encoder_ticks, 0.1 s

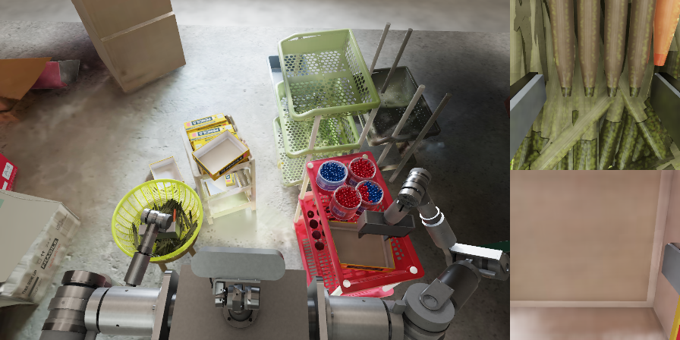R joints 157 -41 -120 -114 92 133 61, 311 -426 645, 2 1 -100, -6 -100 -1, 80. L joints -88 -92 105 -106 4 101 -22, 387 398 322, 7 1 -100, 13 -99 0, 53. Camera -109 -34 1700, 54 3 -84, 4 -100 0
3838,1583,685,747,3099,3567,2743,80,1048,999,3245,842,2097,3197,1798,53

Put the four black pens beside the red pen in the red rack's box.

3838,1583,685,747,3099,3567,2743,80,1025,1001,3240,866,2088,3194,1799,53
